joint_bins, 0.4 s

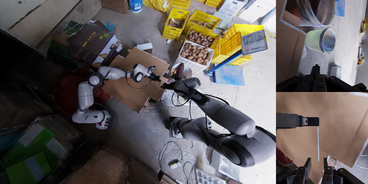R joints 33 -21 -10 -158 51 146 -10, 374 -215 572, 9 56 -82, -12 -81 -57, 29. L joints 6 67 -65 -99 16 163 -30, 468 -187 532, -13 -81 -58, -8 -57 82, 5. Camera 63 -2 1476, 25 6 -97, 10 -99 -3

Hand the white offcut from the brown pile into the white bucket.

140 147 127 133 156 140 108 69 128 128 128 128 128 128 129 0
